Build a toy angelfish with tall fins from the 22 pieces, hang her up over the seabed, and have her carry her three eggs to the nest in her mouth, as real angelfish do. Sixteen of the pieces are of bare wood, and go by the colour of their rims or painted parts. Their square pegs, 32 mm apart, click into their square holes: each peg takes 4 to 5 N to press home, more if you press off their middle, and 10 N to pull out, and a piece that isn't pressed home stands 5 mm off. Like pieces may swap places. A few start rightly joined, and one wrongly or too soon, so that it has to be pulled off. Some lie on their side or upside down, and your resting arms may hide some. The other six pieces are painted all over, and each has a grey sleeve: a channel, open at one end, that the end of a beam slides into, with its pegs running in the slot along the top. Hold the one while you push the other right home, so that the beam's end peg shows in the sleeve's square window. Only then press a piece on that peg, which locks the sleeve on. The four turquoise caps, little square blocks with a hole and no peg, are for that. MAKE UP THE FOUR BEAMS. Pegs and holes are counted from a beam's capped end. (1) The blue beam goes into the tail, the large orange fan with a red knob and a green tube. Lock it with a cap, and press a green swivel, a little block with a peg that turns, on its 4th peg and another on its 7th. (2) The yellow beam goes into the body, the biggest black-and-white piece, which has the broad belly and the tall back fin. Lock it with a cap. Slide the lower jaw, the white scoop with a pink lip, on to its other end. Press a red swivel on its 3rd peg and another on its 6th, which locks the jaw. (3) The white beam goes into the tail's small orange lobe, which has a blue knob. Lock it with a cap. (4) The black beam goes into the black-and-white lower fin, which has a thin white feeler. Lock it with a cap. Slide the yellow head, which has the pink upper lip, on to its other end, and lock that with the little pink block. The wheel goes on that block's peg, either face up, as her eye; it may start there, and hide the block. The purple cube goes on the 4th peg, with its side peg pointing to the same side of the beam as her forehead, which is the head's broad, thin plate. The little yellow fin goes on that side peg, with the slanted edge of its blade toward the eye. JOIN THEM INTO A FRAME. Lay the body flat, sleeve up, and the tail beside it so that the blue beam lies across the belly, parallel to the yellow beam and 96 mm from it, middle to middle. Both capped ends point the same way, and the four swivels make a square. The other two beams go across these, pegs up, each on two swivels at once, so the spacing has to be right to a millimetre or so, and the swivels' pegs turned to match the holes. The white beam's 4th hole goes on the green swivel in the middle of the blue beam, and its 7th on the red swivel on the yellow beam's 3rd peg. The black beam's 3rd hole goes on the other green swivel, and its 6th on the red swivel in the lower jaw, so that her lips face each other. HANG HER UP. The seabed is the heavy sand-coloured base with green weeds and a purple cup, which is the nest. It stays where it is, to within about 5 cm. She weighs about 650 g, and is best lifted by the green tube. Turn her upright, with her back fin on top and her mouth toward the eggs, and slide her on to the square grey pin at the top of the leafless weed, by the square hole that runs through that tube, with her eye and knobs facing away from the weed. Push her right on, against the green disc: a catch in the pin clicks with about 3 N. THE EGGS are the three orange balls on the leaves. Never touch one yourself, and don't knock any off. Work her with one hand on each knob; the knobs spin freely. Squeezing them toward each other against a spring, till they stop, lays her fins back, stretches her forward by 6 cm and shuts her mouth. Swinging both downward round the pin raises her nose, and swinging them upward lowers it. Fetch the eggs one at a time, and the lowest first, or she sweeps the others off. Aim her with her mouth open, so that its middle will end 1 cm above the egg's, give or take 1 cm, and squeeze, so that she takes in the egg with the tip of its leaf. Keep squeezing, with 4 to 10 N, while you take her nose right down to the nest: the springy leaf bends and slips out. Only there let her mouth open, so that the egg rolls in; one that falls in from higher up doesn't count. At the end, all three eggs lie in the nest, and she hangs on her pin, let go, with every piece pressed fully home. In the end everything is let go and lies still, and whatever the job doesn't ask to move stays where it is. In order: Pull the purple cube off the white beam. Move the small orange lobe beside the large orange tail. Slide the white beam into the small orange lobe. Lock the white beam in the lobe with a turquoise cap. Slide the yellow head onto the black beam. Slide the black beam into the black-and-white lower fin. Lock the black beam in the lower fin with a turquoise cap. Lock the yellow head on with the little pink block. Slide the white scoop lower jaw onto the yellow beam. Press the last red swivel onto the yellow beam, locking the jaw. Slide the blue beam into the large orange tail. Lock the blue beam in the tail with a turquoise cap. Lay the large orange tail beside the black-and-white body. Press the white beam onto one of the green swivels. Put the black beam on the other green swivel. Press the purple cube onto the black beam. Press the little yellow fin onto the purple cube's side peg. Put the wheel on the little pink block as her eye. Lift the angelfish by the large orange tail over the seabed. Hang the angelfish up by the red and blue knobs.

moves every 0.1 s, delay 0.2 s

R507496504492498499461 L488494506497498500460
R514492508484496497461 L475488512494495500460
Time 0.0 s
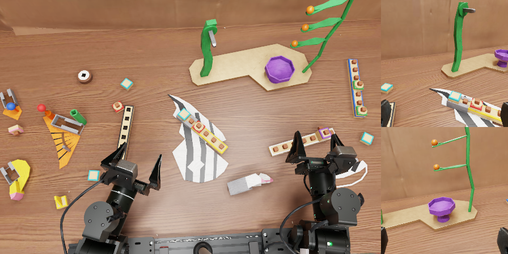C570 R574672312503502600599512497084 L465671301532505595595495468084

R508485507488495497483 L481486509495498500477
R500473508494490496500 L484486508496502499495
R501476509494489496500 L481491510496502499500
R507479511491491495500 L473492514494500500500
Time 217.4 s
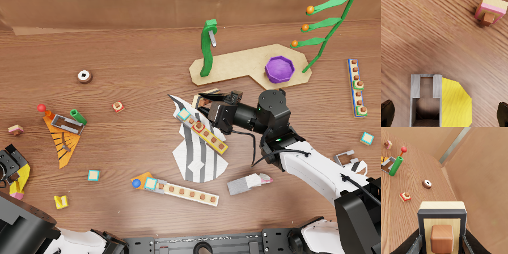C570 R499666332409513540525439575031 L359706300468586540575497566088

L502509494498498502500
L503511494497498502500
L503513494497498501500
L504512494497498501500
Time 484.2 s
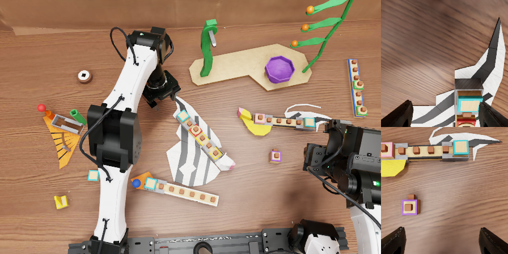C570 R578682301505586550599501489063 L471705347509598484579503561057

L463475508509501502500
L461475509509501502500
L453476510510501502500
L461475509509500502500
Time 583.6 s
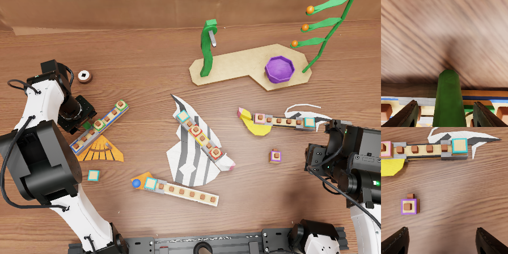C570 R578683301505587549599501488058 L411712333498600500567502575048

L501450499506511501508
L505455488507518501508
L509468472505523501500
L513483460501526500500
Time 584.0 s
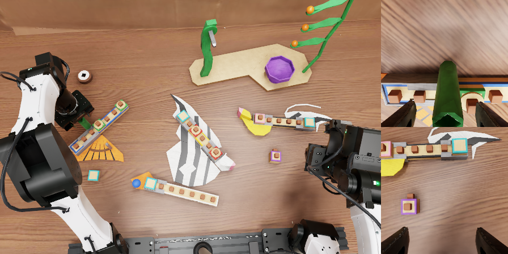C570 R578683301505587549599501488058 L411702333497600501572501569056

L510493469500520499500
L508497469500520499500
L508498465501522500500
L506496472502517500500
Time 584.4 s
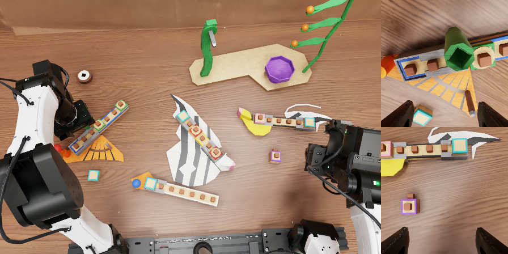C570 R578683301505587549599501488058 L415700322498600499585502552056

L504495471502519500500
L504498466502521500500
L503498471501517500500
L503498471502519500500
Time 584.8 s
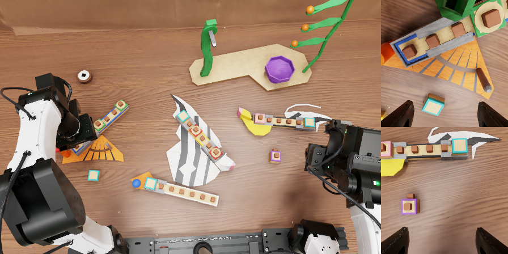C570 R578683301505587549599501488058 L419701310500600498595501532056

L503500468502520500500
L503500470501517500500
L501504477502518500500
L501510481502518500500
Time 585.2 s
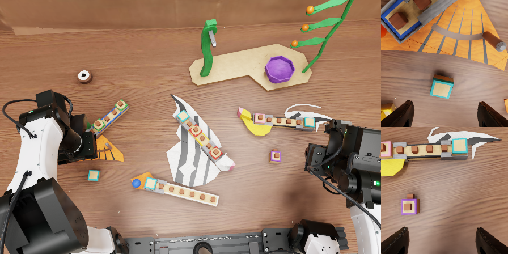C570 R578682301505587549599501488058 L420702301500600497599500517056

L501512481501517500500
L500511487501513500500
L499509493502508501500
L499509495502505501500
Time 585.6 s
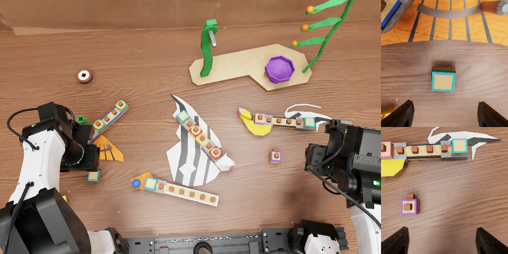C570 R578682301505587550599501488058 L421706297501600497600499500056

L500506495
L500505495
L500507495
L500509495
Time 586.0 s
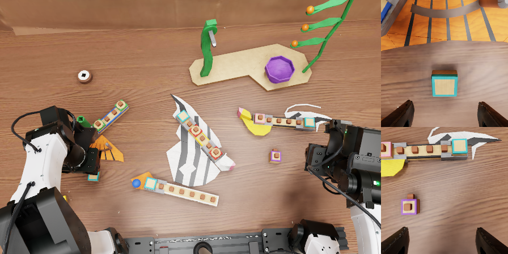C570 R578682301505587550599501488058 L421708297500600499600500496056

L500510494
L500509494
L501507494
L501505494
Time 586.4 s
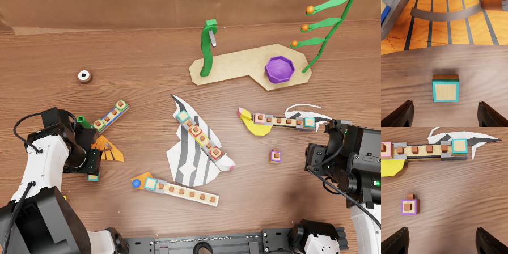C570 R578682301505587550599501488058 L421710297499600500600501496056

L501505494
L501504494
L501504494
L501504494
L501504494
L501504494
L500503496
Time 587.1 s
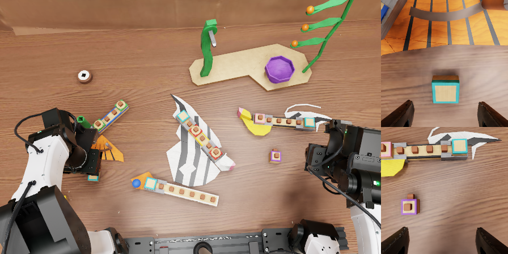C570 R578682301505587550599501488058 L421711296500600499600500496056

L499501498
hold
hold
hold
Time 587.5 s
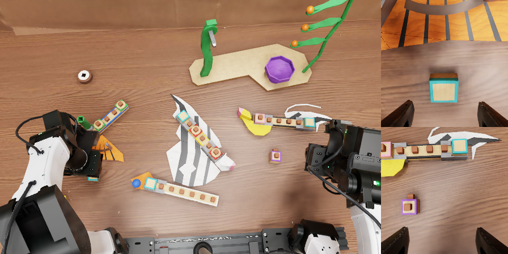C570 R578682301505587550599501488058 L421712296500600499600500496056

L499507499501499500500
L499514499
L499516497500498499500
L500515496
L501510497
L501509498
